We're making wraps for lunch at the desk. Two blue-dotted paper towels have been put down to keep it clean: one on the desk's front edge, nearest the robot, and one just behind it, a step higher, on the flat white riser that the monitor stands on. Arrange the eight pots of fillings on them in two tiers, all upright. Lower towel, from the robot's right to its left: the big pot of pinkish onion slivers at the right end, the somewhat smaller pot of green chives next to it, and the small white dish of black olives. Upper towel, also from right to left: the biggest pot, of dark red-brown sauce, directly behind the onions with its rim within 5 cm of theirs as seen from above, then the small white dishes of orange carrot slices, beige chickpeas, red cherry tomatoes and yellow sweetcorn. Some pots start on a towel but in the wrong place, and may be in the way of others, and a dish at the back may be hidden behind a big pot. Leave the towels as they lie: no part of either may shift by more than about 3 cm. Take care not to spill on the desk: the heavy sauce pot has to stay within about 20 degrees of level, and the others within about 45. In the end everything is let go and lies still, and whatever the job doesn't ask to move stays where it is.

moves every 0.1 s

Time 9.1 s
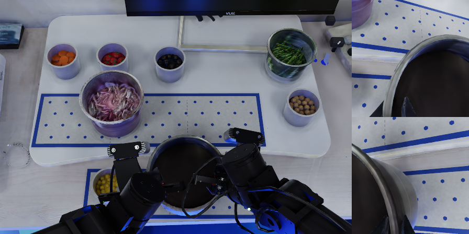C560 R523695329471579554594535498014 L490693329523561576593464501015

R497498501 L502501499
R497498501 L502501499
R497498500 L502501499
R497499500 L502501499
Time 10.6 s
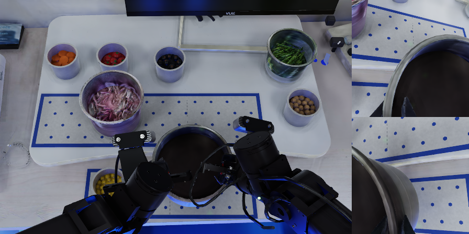C560 R527688333470577556593537497014 L494686332523559577593463501015

R519489521 L523489521
R517497524498497499490 L522496525
R516503525498497499490 L521501527
R515505525498497499490 L520501527
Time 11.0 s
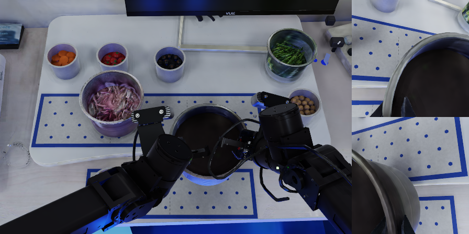C560 R535685344471577557593537497014 L502684343524560576593463501014

R514504526498497500490 L520500528
R514504527498497500490 L519500530
R514505527498497501490 L520500530
R513506526498496501490 L519500529
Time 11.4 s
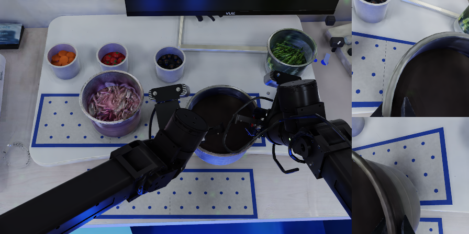C560 R542685356472577557593537496014 L510685355524561576593463501014

R513507525497496501490 L519501529
R513507526497496501490 L519501529
R512510524497497501490 L519503528
R512513522497497501490 L518506526
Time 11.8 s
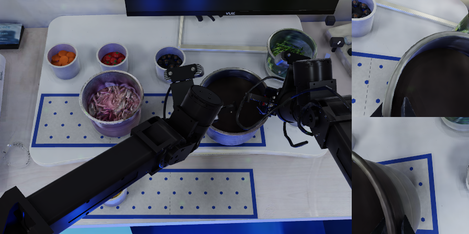C560 R549686368472577557593536497014 L516686367523560576593463501014

R508516515496497501490 L514510520
R504518510497496501490 L510511515
R499517503497496502490 L506510508
R497515500497496502490 L503508504
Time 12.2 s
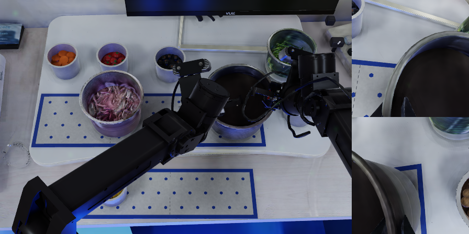C560 R552691374472578557593536496014 L520691372524561576593462502014

R495510497498497502528 L502503501500501501527
R495508495498497502528 L502501500500501501527
R497514490494498500520 L499502500500499502520
R501525483489500497500 L492505502500496503500
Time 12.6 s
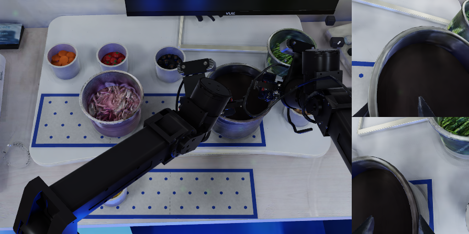C560 R551686377467571562591540503041 L523690372529560574592461496040

R501526482488500497500 L490506503500495503500
R501526482488500497500 L490506503500494503500
R501526483488500497500 L491505502499495503500
R506512481489501497500 L488493499499496503500
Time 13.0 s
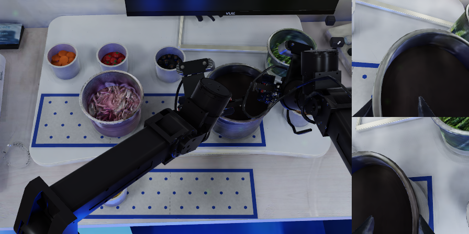C560 R550688375467573559592540502041 L521690372526561575593462499040

R511495482491501498500 L486480496499498502500
R515479486495502498500 L487468494
R515469487498502498500 L489460493
R512482490497502497500 L492476494
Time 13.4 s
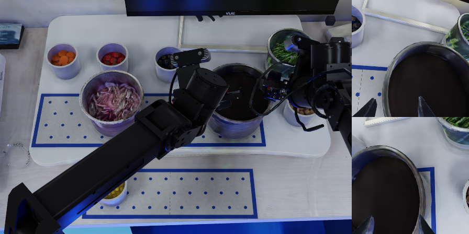C560 R551680372465574557591541503041 L519681370525560576593462499040

R511501493496503496500 L495493496
R512510496495504496500 L496501499
R512510497496504496500 L496501500
R512509497496504496500 L497500500
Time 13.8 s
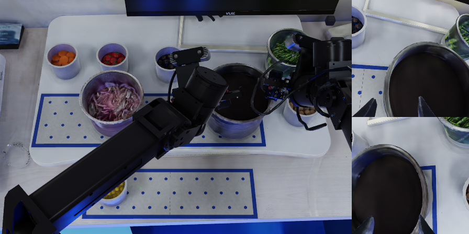C560 R551678370465575556591541503041 L518679369525561575593463499040

R512509498496504496500 L497500500
R510508499497503497500 L497500500
R506505500499502498500 L498499500
R503501500
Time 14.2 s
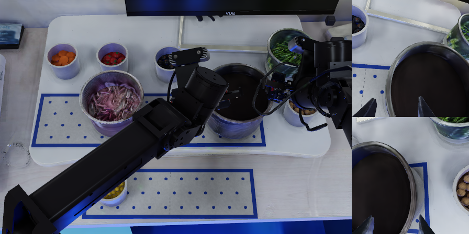C560 R553680370468577555592538499041 L518679369524561575593463500040

hold
hold
hold
R505501490501500498500 L492504494500501501500
R511502480502500497500 L484508488500502502500
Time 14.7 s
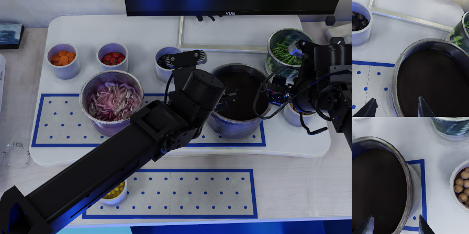C560 R555681367470578555593537499041 L515680367523562575594465500040

R516500473504500495540 L480510485500504503540
R517499471506500493540 L480510483500506503540
R517500471507500492534 L480511481500507503534
R518501471507500491515 L480512481501507503515
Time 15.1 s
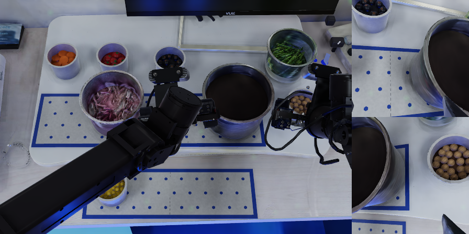C560 R561681355476577559596529501085 L505685360524564573595470496085

R518501471508499491505 L479512481501507504506
R518501471508499491500 L479512482501508505500
R517501471508499491500 L479513481500508505500
R517501471508499490500 L479513481500509505500
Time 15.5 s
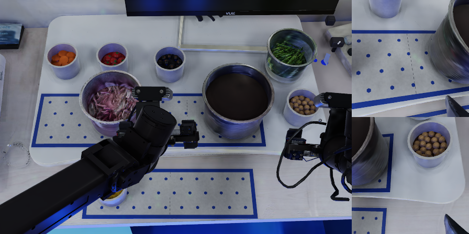C560 R568682343484573566598518504087 L496690352525566570596476488087

R518501471508498491500 L480513481500509505500
R518501471508498491500 L479513481501509506500
R517501471507498492500 L480514481501509506500
R515502471506497493500 L479514481501509506500
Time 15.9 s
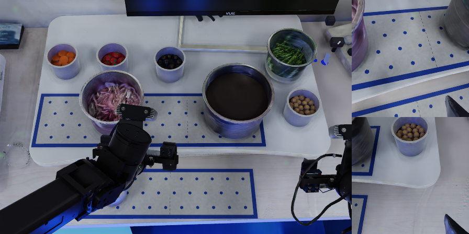C560 R576683331492567573600506506087 L486695344526569568596484479087

R513502474504497495500 L479514481501509505500
R510503476503497496500 L479514481501508505500
R504503487501498498500 L479514481501508505500
R499503495 L479514480501508506500
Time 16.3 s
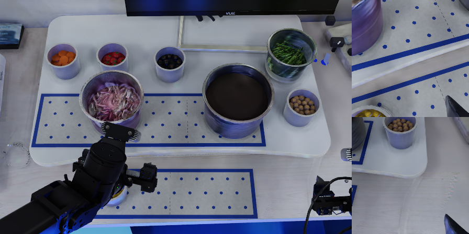C560 R580683324495564576600500507087 L477699337527570566595489472087

R498502500 L479514480501508505500
R497502500 L480514482501508505500
R498502500 L489510489500506503500
R498501500 L492508490500505502500
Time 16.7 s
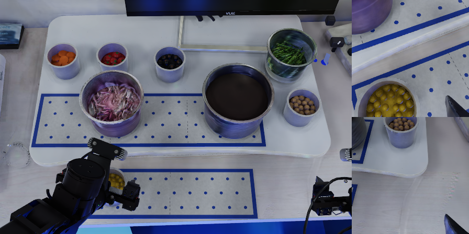C560 R580683324494565576600500508087 L468703330527571565594496465087

R498501500 L491508489500504502500
L490509489500504502500
L492508491500504501500
L497506495500503500500
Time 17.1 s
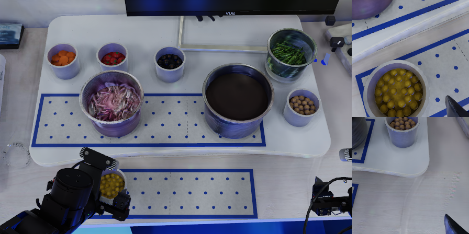C560 R580683324493565576600501508087 L464706326527572564593498463087

L499504496
L498504496500502500500
L497505495500503501500
L497506495500503501500
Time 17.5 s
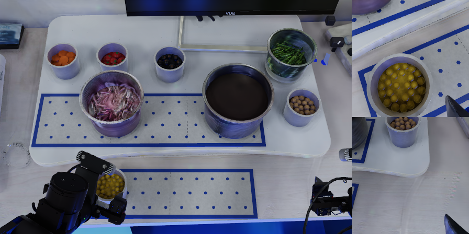C560 R580683324493565576600501508087 L462707324527572564592499462087

L497506495
L497505495
L500503497
L502503499
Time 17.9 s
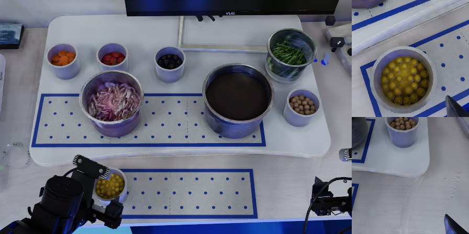C560 R580683324493565576600501508087 L461707323527572564592500461087

L502503500
L502503499
L503503499
L503503499
